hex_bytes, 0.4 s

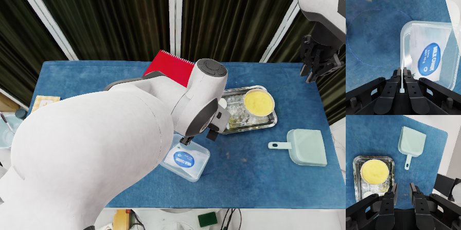R 368 517 344, 6 96 -27, 20 -28 -94, 22. L 50 729 223, -11 97 -20, -46 -23 -86, 3. Camera 842, 0 92 39, 100 0 0

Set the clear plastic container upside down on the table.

800800800800800800BE15497997638CE848543FFF
